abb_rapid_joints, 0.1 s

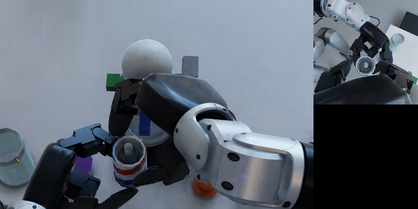R joints -80 -41 62 -21 51 68 -16, 277 32 224, -25 53 -81, 89 45 2, 51, tips -16 44 128, -18 105 126, -50 35 57. L joints 0 2 -5 -25 16 35 -20, 276 36 159, 11 -98 -16, 99 11 -1, 34, tips 7 59 126, 9 102 133, 44 38 56. Camera 4 -1 863, 46 1 -89, 2 -100 0
T_ROB_R: MoveAbsJ [-79.6,-41.0,62.1,-21.4,51.1,68.2,-16.3], vmax, fine, tool0;
T_ROB_R: g_MoveTo 51.0;
T_ROB_R: Set_thumb [-16.2,44.1,128.5];
T_ROB_R: Set_index [-17.6,104.8,125.6];
T_ROB_R: Set_middle [-50.3,35.5,56.8];
T_ROB_L: MoveAbsJ [-0.3,1.7,-5.1,-24.5,16.4,34.9,-20.3], vmax, fine, tool0;
T_ROB_L: g_MoveTo 34.3;
T_ROB_L: Set_thumb [6.7,58.8,126.2];
T_ROB_L: Set_index [9.0,101.8,133.1];
T_ROB_L: Set_middle [43.9,37.8,56.1];

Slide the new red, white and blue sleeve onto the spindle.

T_ROB_R: MoveAbsJ [-79.5,-41.1,61.9,-21.2,51.0,68.0,-16.2], vmax, fine, tool0;
T_ROB_R: g_MoveTo 58.3;
T_ROB_R: Set_index [-17.5,104.5,125.6];
T_ROB_L: g_MoveTo 0.0;
T_ROB_L: Set_thumb [6.8,58.6,126.2];
T_ROB_L: Set_index [9.1,102.2,133.2];
